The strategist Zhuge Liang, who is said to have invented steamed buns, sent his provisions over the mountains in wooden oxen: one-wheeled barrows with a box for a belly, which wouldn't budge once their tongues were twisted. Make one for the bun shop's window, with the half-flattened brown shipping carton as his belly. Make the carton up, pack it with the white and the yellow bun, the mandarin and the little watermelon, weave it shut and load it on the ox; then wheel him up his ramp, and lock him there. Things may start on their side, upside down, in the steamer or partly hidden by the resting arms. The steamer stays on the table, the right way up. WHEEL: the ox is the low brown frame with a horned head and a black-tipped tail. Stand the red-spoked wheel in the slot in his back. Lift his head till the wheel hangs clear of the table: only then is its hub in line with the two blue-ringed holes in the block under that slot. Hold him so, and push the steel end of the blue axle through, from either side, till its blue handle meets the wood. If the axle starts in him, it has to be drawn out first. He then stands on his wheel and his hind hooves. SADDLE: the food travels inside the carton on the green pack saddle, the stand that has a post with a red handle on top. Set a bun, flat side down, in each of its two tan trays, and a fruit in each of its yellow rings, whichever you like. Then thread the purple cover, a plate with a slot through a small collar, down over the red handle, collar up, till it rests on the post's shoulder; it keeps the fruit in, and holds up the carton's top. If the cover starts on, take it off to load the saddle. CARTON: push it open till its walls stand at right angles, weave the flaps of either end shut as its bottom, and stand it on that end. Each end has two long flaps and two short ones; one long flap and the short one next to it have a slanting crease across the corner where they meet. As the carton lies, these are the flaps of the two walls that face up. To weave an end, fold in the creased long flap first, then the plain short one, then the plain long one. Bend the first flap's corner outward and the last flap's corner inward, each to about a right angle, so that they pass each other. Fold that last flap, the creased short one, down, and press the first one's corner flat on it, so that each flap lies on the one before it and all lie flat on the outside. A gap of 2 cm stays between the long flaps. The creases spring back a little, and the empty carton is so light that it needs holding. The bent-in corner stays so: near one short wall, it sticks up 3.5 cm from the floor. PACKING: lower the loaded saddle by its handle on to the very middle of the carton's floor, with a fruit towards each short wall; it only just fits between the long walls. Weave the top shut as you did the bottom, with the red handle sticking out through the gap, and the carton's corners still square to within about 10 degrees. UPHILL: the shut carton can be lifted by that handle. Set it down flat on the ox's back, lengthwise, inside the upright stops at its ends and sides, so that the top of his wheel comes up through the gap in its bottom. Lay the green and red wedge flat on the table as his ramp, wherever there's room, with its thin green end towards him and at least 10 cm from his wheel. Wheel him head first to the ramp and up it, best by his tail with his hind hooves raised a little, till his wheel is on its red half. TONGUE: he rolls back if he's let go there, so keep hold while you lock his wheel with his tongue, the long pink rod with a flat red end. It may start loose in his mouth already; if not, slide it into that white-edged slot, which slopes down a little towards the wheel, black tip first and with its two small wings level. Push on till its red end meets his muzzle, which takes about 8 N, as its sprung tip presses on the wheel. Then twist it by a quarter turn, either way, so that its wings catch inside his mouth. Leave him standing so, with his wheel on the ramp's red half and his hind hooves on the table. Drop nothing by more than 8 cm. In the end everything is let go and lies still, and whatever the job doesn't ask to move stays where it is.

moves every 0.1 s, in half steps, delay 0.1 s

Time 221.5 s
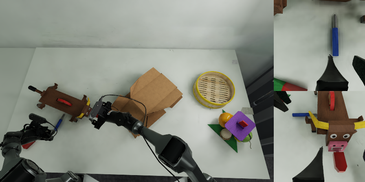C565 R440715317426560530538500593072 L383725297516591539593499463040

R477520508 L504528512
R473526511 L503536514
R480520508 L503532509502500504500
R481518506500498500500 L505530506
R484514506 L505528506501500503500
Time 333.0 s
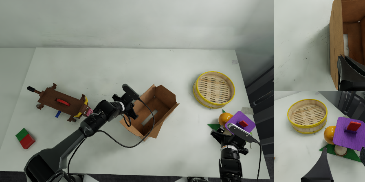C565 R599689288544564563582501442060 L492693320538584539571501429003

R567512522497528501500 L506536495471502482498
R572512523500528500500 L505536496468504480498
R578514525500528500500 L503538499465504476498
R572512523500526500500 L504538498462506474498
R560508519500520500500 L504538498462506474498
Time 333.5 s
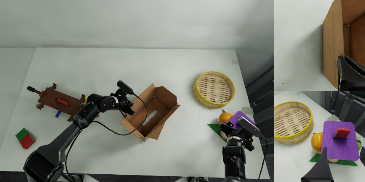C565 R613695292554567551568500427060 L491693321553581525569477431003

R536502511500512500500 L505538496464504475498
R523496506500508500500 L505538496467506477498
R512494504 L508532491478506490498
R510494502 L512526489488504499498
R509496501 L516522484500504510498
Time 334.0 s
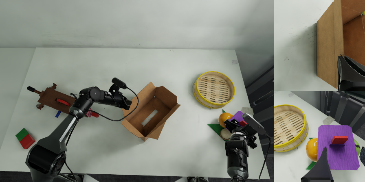C565 R617695293556567549565501424060 L490694323563577514564459435003

R509496501 L517518483507502517498
R507498500 L514516483509502518498
R507498500 L510516485509502516498
R508498498 L496518481502506511498
R507498500 L485520473498510506498
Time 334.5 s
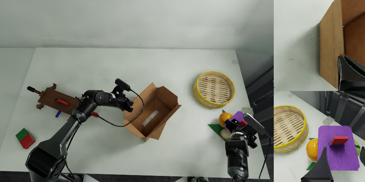C565 R617695294556567549565501424060 L491693322556580520567470432003

R507498500 L467522460497514505498
R507498500 L455522452495518504498
R507498500 L457520453493516503498
R507498500 L463522455493516503498
R507498500 L480520466492512502534
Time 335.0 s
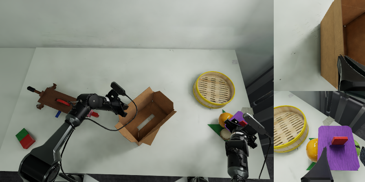C565 R617695294556567549565501424060 L484694316556581518562473427003

R507498497 L491520474492508502534
R505498496 L500518483493504500524
R504500498 L502512490496502499505
R504500498 L503508492
L505508493
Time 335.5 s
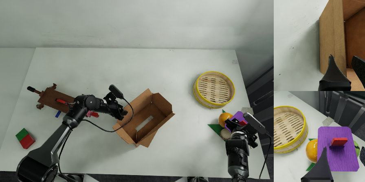C565 R617695294557567548564500423060 L482695313555582514560472426036

L505508493
R504500498 L496496492
R504500498 L488486489
L473464486
L464446485
L464440475502500497500
L467442463507498497500
L479450442509498501500
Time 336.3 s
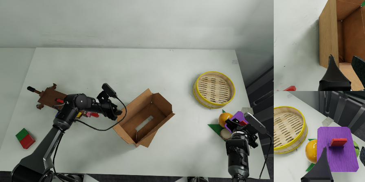C565 R618695294557567547564500423060 L475684310556581515560473425036

L489462429511496505500
L495478433508496506500
L502480431511500505500
L503478429516500501500
L505474426519500501500
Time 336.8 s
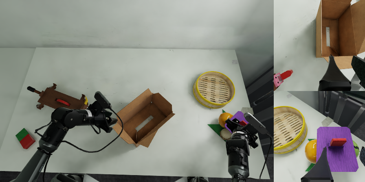C565 R618695294557567547564500423060 L473676296553582524562482424036

L505470426521502498465
L505470426522506493465
L505470426523506492479
L507472430520510489500
L508474440518510488500
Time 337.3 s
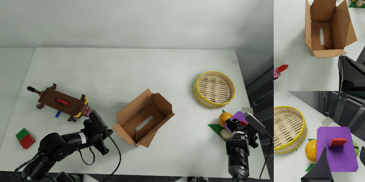C565 R618695294557567547564500423060 L472668279556575535559493420000

L507480451515510489500
L507486461510508490500
L507490469507508490500
L508492474506508492500
L510494478505508493500
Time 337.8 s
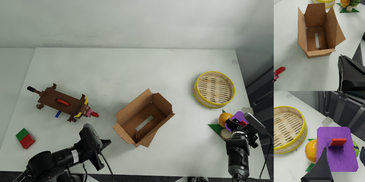C565 R618695294557567547564500423060 L472664271563568537554496416000

L510496482505506493500
L509498484505506493500
L509498484503506492500
L510498482502506494500
L510498485502506494500
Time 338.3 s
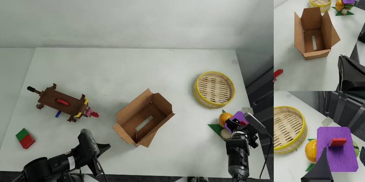C565 R618695294557567547564500423060 L472662267566565537551497414000

L508502491
L509504497
L511506498
L511506498
L510506500
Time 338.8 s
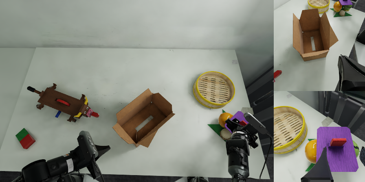C565 R618695294557567547564500423060 L472661266568564537550497413000

L508506498
L508506498
L508506498
L510506500
L510506500
L510506500
L510506500
L510506500
L509502494501504498500
L508500488502506497500
L509498484503506495500
L510498482503506495500
L510500490502504497500
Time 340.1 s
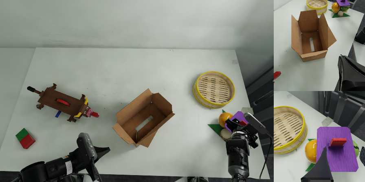C565 R618695294557567547564500423060 L472660264569562536548497412000

L509502494
L508504498
L509506497
L509506497
L509506497
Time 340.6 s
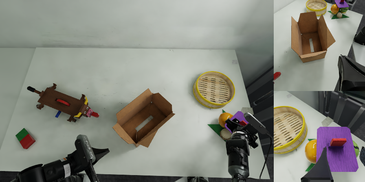C565 R618695294557567547564500423060 L472659263570561537548498412000

L510506500
L508506498
L509506497
L509506497
L509506497
L511506498
L509506497
L509506497
L508506498
L510506500
L511506498
R507508505 L509506497
R514516512 L509506497
R519522518 L509506497
R518522523 L509506497
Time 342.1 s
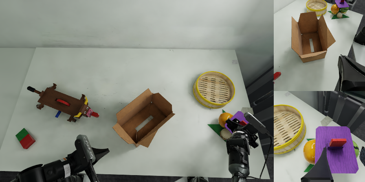C565 R620697294557568546564499423060 L472659264570561537548498412000

R515518520 L511506498
R512516518 L509506497
R506510512 L509506497
R506510512 L509506497
R508510510 L511506498
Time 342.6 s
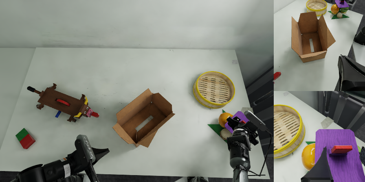C565 R623700297557568546564499423060 L472659264570561537548498412000

R508512510 L509506497
R508512513503498499500 L509506497
R505508511 L509506497
R500504507 L511506498
R498502503 L509506497
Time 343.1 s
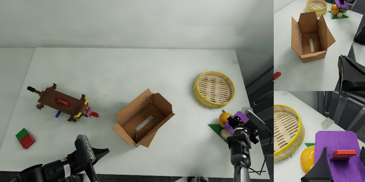C565 R624702299558567546564498423060 L472659264570561537548498412000

R498502503 L509506497
R498502503 L509506497
R498502503504498501460 L511506498
R496502502504498501460 L509506497
R496502502503498502460 L508504498
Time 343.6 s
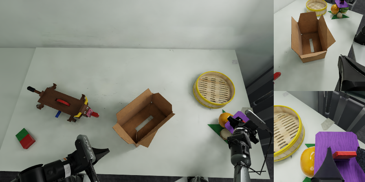C565 R625702299558566548564499423029 L472660264570561537548498412000

R496504499501500503471 L508504498
R496504499502500501471 L508504498
R496504499502500501471 L508504496
R496504499 L508504496
R496504499 L508504498
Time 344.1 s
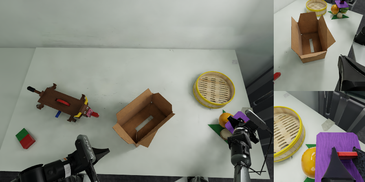C565 R625702299558566548564499423030 L472660263570561537548498412000

R496504499 L508504498
R496504499 L507504497
R496504499 L508504498
R496504499 L508504498
R496504499 L507504497
R496504499 L508504498
R496504499 L508504498
R496504499 L506504499
R496504499 L507504500
R496504499 L508504498
R496504499 L507504497
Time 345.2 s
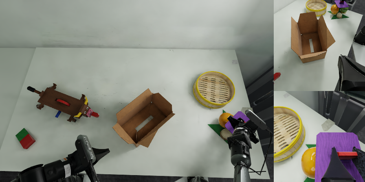C565 R625702299558566548564499423030 L472660263570561537548498412000

R496490499 L507504497
R497476501 L508504498
R497450501 L508504498
R499426502 L507504500
R501404503 L507504497
R502388508507496493490 L507504497
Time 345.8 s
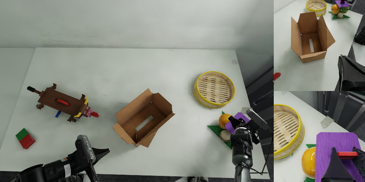C565 R624698297556571543562499422030 L472660263570561537548498412000

R488390511510490492490 L508504498
R476400510510486492490 L508504498
R453402504510478492490 L507504497
R434400503510472492490 L507504497
R418390502512464494490 L508504498
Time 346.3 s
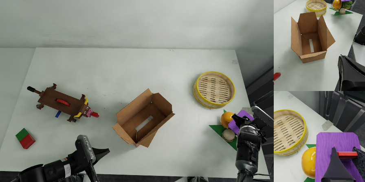C565 R618685296552571547568498427030 L472660263570561537548498412000

R412386500512462494490 L508504498
R408386499512458494490 L507504500
R405388497513458495490 L507504500
R407398497513458495490 L508504498
R412406497516460494490 L507504497
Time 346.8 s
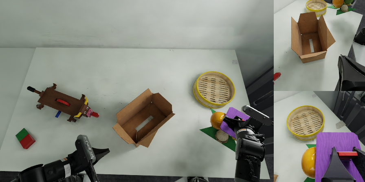C565 R600670295538571559585500447030 L472660264570561537548498412000

R430420500516466494490 L507504497
R429424497518464495490 L508504498
R423424498518460495490 L508504498
R431426498518464495490 L507504497
R426426498519462496490 L507504497
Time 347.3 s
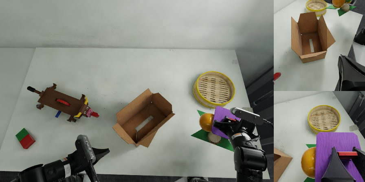C565 R585663293523570568595500468030 L472660264570561537548498412000

R423424495519460496490 L507504497
R433430495518466498490 L507504497
R429430494520464499490 L509504497
R422428493520462499490 L508504498
R433432495520466499490 L507504497
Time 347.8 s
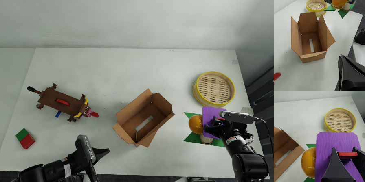C565 R571657292506568573600501491030 L472660264570561537548498412000

R428432492520464502490 L507504497
R425434489519460501490 L508504498
R436440490519466501490 L508504498
R430444488516464501490 L508504498
R420446486515458503490 L507504497
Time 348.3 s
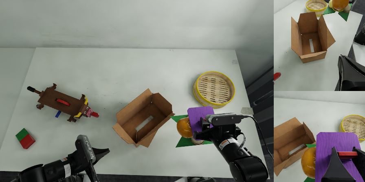C565 R558652290490567574599501513030 L472660264570561537548498412000

R436450490515466503490 L508504498
R432454489513464502490 L508504498
R421458487510458502490 L507504497
R438460491510466502490 L508504498
R439462489509466504490 L508504498
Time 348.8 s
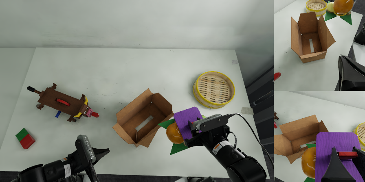C565 R545650287472567569593500537030 L472660264570561537548498412000

R438464488509468504490 L507504497
R438464488509468504490 L507504497
R454464493511476505490 L508504498
R460464494511478505490 L508504498
R463464494511480505490 L507504497
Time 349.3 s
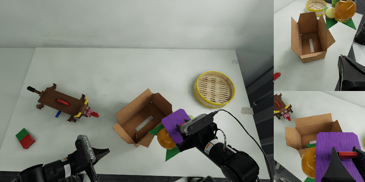C565 R537650285463569562586500551030 L472660263570561537548498412000

R463462494511480505490 L507504497
R466462493512482508490 L508504498
R469462496510484507490 L508504498
R475462497512488508490 L508504498
R475462497512488508490 L507504497
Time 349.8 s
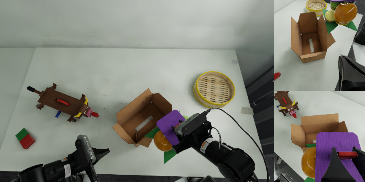C565 R532650284459570558582500558030 L472660263570561537548498412000

R475464497512486508490 L507504497
R471464497512486508490 L506504499
R475462497512488508490 L506504499
R481462499512492508490 L506504499
R487460501512494508490 L506504499
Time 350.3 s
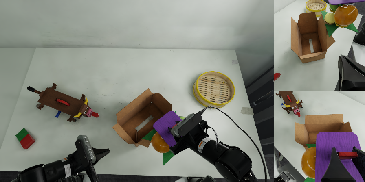C565 R530651284457571556579500561030 L473660263570561537548498412000

R488462499512494508490 L506504499
R490462500512494508490 L506504499
R490464500512494508490 L506504499
R488462499512494508490 L506504499
R490462500513496509490 L507504497
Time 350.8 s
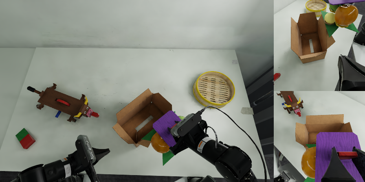C565 R529650283456571555578500562030 L473660263570561537548498412000

R490464500512496508490 L507504497
R492464502512496508490 L506504499
R492464502510496510490 L506504499
R492462502512496511490 L506504499
R490464500513496509490 L506504499
R490464500512496508490 L506504499
R492464502512496508490 L506504499
R492464502512496508490 L507504497
R492464502512496508490 L506504499
R492464502512496508490 L506504499
R492464502512496508490 L506504499
R492464502513496509490 L507504497
R492464502512496508490 L506504499
R492464502512496508490 L506504499
R492464502513496509490 L506504499
R492464502512496508490 L506504499
R492464502512496508490 L506504499
R492464502512496508490 L506504499
R482464512513496509490 L506504499
R472464522513496509490 L506504499
R457462538515496510490 L506504499
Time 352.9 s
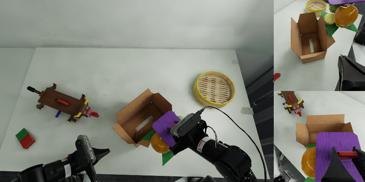C565 R528651284456572554578501563030 L473660263570561537548498412000

R445458552516496511490 L506504499
R437456559518498513490 L506504499
R436454560518498513490 L506504499
R438454562518498513490 L504504498
R438454562518498513490 L504504498
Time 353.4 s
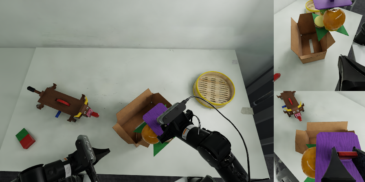C565 R518652294455571554577500564030 L473660263571561537547498412000

R439452560518498513490 L504504498
R437452559518498513490 L503504499
R441452554517496514490 L503504499
R446452550517496514490 L504504501
R459466535517496514490 L504504498
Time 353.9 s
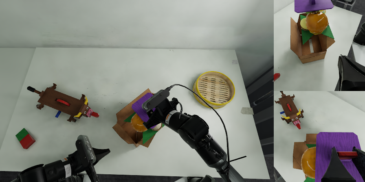C565 R508653306455570555577499564030 L473660263571561537547498412000

R470478523517498514490 L504502498
R479490512515498513490 L504502498
R484502506514498512490 L503504499
R489502505515498510490 L503502499
R491494503515498510490 L503502499
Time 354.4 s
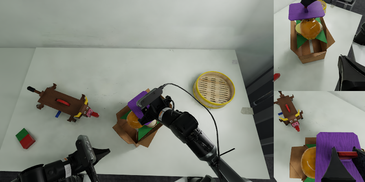C565 R505662308455570555577499564030 L473660263571561537547498412000

R491486503515498513490 L503502499
R491480503517498514490 L503502499
R491482503517498514490 L503504499
R491484503517498514490 L503504499
R491484503517498514490 L503502499
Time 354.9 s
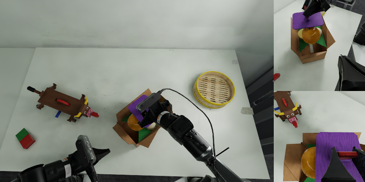C565 R505671308455570555577499564030 L473660263571561537547498412000

R491486503515496513490
R492494504515496513490
R493500507515498513490
R492504509515498513490
R494506513515498513490
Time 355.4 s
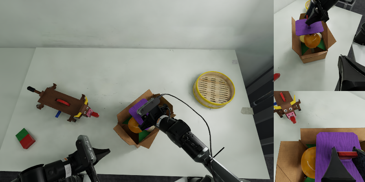C565 R505681308454570555576499564030 L473660263571561537547498412000

R494508515516498511490
R494512515516498511490
R493512517516500511490
R492514519514500512490
R491506520512500511490
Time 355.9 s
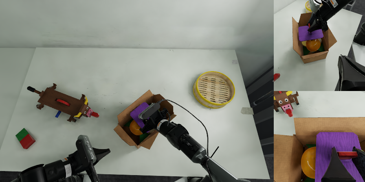C565 R506693307454569555576499565030 L473660263571561537547498412000

R491498520512500511490
R492492519512500508490
R492490519512500508490
R492482519512500508490
R492480519512502508490
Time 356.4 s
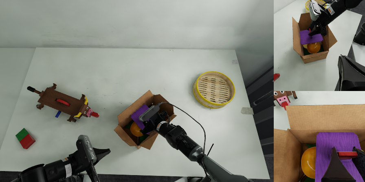C565 R506699308453570555576500565030 L473660263571561536547498412000

R493484517510502507490
R493488517510500507490
R493490514509498504490
R495494514510498502490
R496498512508500503490
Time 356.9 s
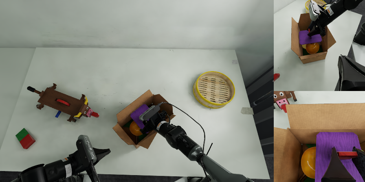C565 R506700308452568556577501564030 L473660263571561536547498412000

R496502512507500500490
R496502509
R496500509
R497500508
R498500506
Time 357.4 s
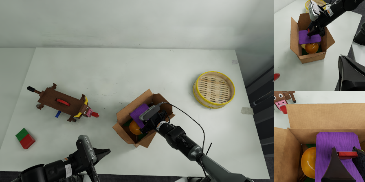C565 R506700309452567557577501564030 L473660263571561536547498412000

R497500505
R497500505
R498500506
R498500506
R498500506
R498502506
R497500505
R498500506
R497502505
R498500506
R498500506
R497500505503494499490
R497502505503492499490
